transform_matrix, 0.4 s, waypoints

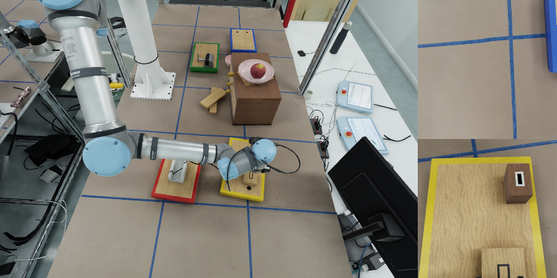R 596 -673 120, 4 26 -97, 99 -17 0, 42. L 458 829 232, -5 10 -99, -7 -99 -10, 88. Camera 415 -1131 1006, -2 57 -82, 100 5 1
right matrix: 0.165 0.986 0.040 0.596 0.951 -0.169 0.258 -0.673 0.261 -0.004 -0.965 0.120; gripper: 0.042
left matrix: 0.996 -0.073 -0.048 0.458 -0.068 -0.992 0.102 0.829 -0.055 -0.098 -0.994 0.232; gripper: 0.088

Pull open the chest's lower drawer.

right matrix: 0.359 0.932 0.058 0.524 0.909 -0.363 0.206 -0.569 0.213 -0.021 -0.977 0.102
